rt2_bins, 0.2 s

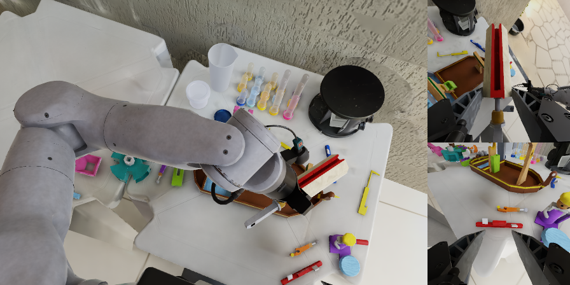R 141 -250 58, 51 49 -71, 70 -71 1, 47. L 281 -93 304, 14 -49 -86, -55 -76 34, 46. Camera 100 12 897, 37 13 -92, 34 -94 0

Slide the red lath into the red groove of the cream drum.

0 130 129 125 129 128 127 114 129 127 130 130 128 130 255
